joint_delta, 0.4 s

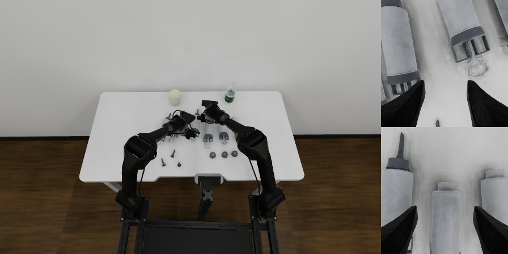R joints 35 130 -101 -17 52 46, 450 -70 76, 32 -4 -95, -9 -100 1, 62. L joints -32 114 -77 7 40 -11, 372 68 76, 26 -11 -96, -46 -89 -3, 49. Camera -164 45 1079, 50 -1 -87, -1 -100 0

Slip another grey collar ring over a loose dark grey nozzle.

R500500500500500500501 L414493509529475435499
